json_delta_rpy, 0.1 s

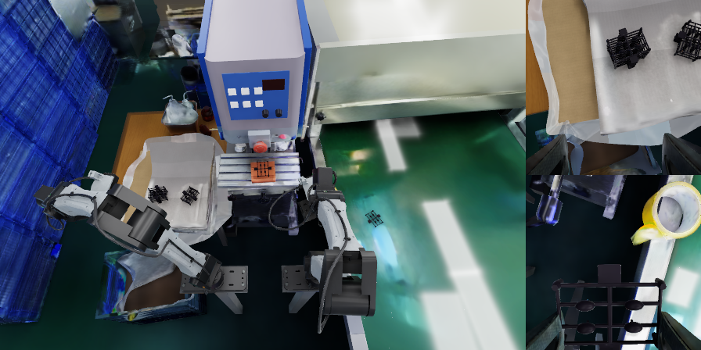R 222 -173 225, 35 -3 -94, 31 -94 15, 62. L 222 480 284, 53 -10 -84, -17 -99 1, 61. Camera -180 -4 1106, 52 1 -85, -1 -100 -1

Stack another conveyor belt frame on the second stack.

{"right": {"position": {"x": -1.2, "y": 27.3, "z": 0.5}, "rotation": {"roll": 0.5, "pitch": 0.3, "yaw": 2.6}, "grip": 0.52}}
